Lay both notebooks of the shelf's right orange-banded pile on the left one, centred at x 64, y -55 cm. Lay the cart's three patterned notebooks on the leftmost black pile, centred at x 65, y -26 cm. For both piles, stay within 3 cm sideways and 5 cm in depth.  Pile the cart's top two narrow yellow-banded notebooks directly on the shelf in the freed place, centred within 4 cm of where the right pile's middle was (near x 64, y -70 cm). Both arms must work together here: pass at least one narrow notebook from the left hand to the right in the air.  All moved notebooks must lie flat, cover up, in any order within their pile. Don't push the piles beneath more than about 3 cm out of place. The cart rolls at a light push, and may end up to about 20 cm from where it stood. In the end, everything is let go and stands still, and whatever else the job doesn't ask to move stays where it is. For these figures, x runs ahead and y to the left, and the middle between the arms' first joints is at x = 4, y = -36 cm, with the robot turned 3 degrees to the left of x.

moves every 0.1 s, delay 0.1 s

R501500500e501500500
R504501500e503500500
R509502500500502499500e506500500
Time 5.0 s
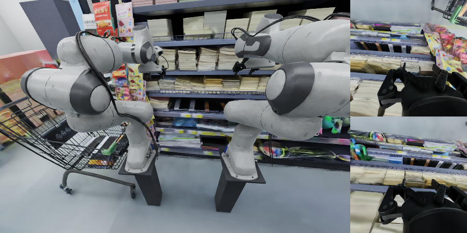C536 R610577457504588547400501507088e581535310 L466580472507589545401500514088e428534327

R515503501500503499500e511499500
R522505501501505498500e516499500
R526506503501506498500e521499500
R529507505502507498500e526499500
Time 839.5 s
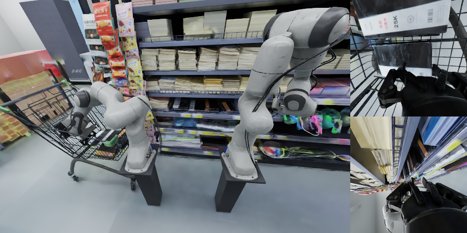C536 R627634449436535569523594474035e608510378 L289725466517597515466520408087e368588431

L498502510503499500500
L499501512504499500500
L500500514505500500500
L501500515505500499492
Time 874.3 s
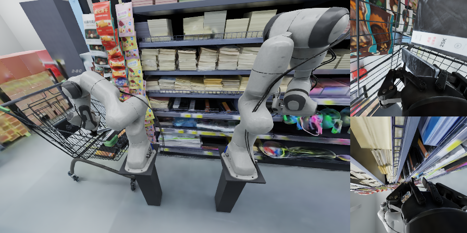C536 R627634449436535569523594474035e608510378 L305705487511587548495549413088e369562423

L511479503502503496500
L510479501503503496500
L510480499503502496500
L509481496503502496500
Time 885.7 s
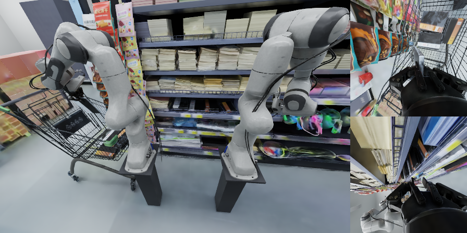C536 R627634449436535569523594474035e608510378 L314611471507594533483534407014e413512400

L511466476497498501490
L512467476497498502490
L513467476497498502490
L520469477496498502490
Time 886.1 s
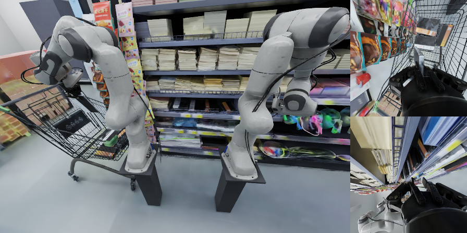C536 R627634449436535569523594474035e608510378 L318604464507595530483530406014e420510395

L528471479495499502490
L534473481494499502490
L525479488496499502490
L526483497496499503490
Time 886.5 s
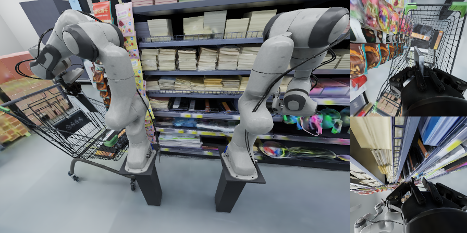C536 R627634449436535569523594474035e608510378 L327597457506597524483524405014e428508390

L528487503496500503490
L533489507495500503490
L536489508495501503490
L539488509495501503490
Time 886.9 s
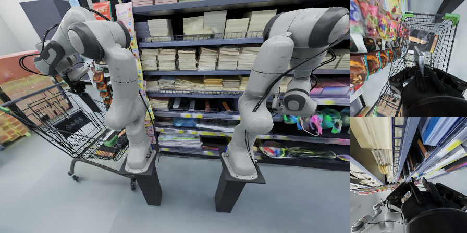C536 R627634449436535569523594474035e608510378 L339596456506598517481518403014e438508385

L541487509495502504490
L543487509495502504490
L532488508497501504490e521503481
L530488509498501503490e518503482
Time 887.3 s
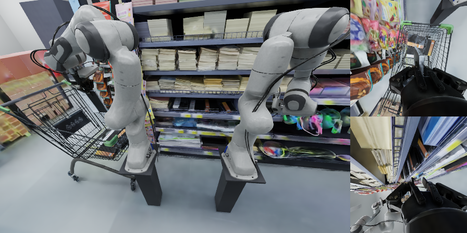C536 R627634449436535569523594474035e608510378 L352595457504599510478511403014e445508381

L529489509498501503490
L532489510498501503490
L534489511498501503490
L539488512498501503490
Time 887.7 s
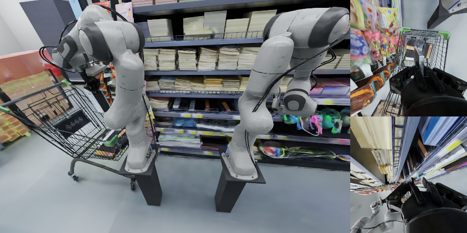C536 R627634449436535569523594474035e608510378 L363595458504600506477507403014e452510377

L542488512498501503490
L544488511498502503490
L532488510500501503490
L530488509501501503490
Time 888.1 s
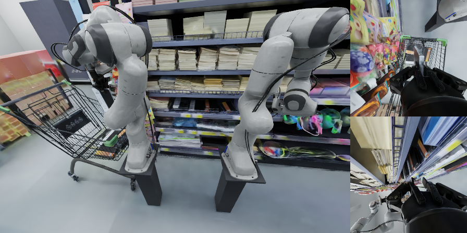C536 R627634449436535569523594474035e608510378 L375595459503600502475502403014e457511373

L530489509502500502490
L535489510
L539489512503500501490
L545488513504500501490
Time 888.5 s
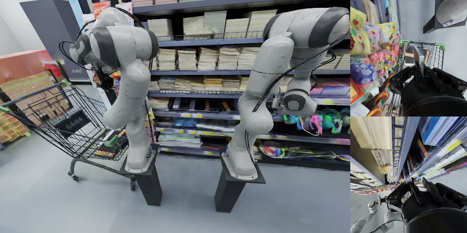C536 R627634449436535569523594474035e608510378 L386595458501600499475499403014e463515368

L549488513505500500490
L551488512505500500490
L539488512506500500490
L537488512506499500490
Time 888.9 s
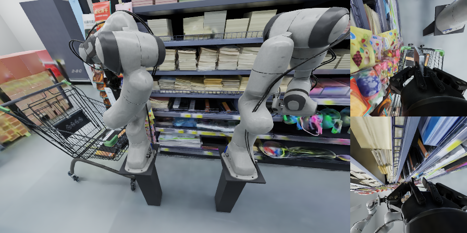C536 R627634449436535569523594474035e608510378 L398595458500600499475499403014e468518362

L537489512506499500490
L542489512506499499490e505513474
L545489513506500499490e504514473
L547488513506500499490
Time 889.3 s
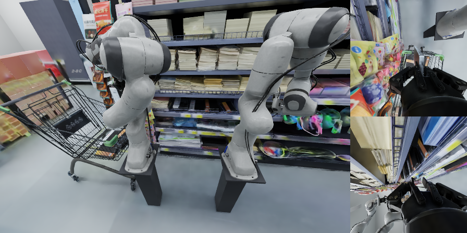C536 R627634449436535569523594474035e608510378 L407596457500600499476499403014e472522356

L547488512506499499490
L547488512506499499490
L548488512506499499490
L550489511506499499490
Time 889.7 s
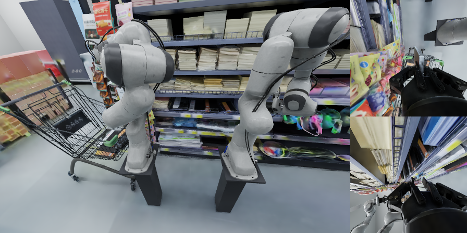C536 R627634449436535569523594474035e608510378 L420596457500600500478500402014e474527350

L550489511506500499490
L547488511506500498490
L541488511506500498490
L535487511506500498490
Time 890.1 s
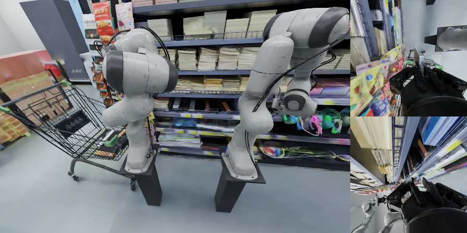C536 R627634449436535569523594474035e608510378 L431597456499600501480501402014e476531344

L530487511506500498490
L527487511506501498490
L526486512506501498490
L525486512506501497490
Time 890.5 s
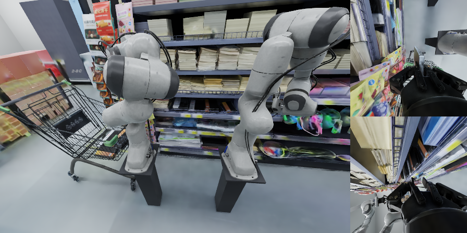C536 R627634449436535569523594474035e608510378 L436598456499600502481502402014e477534341

L524486512505501497490
L523486512505501497490
L523486512505502497490
L522486512505502497490
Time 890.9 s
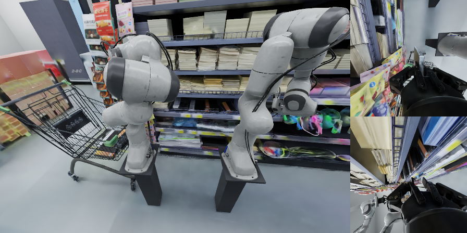C536 R627634449436535569523594474035e608510378 L439598456499600502482502402014e477536340

L519486512505502497490
L517485512505502498490
L515485512505502498490
L515485512505502497490
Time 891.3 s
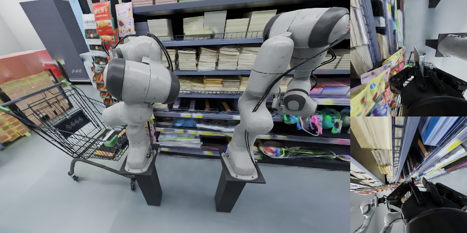C536 R627634449436535569523594474035e608510378 L440598455499600503482502402014e477536339

L515485512505502497490
L513486511504502498490
L508488509503501499490
L504492507
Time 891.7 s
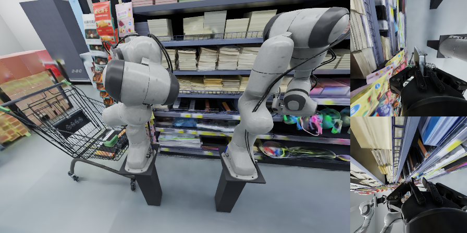C536 R627634449436535569523594474035e608510378 L444595458500600506480506402014e476537338

L501496504
L499499502
L498501501
L499502501
